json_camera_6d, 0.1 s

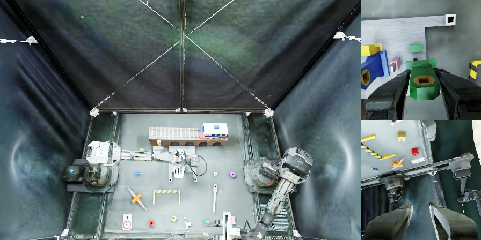R 109 476 875, -89 16 43, -15 78 -61, 23. L 9 268 1141, 24 42 87, 0 90 -43, 30. Camera 1228, 0 -44 -90
{"right": {"position": [0.109, 0.476, 0.875], "rotation": [0.436, 0.603, 0.668, -0.150, 0.781, -0.606], "gripper": 0.023}, "left": {"position": [0.009, 0.268, 1.141], "rotation": [0.970, -0.103, -0.222, -0.003, 0.902, -0.433], "gripper": 0.030}}

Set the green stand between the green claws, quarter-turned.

{"right": {"position": [0.109, 0.477, 0.875], "rotation": [0.436, 0.603, 0.668, -0.149, 0.780, -0.607], "gripper": 0.023}, "left": {"position": [0.010, 0.262, 1.152], "rotation": [0.969, -0.119, -0.215, 0.014, 0.901, -0.433], "gripper": 0.017}}
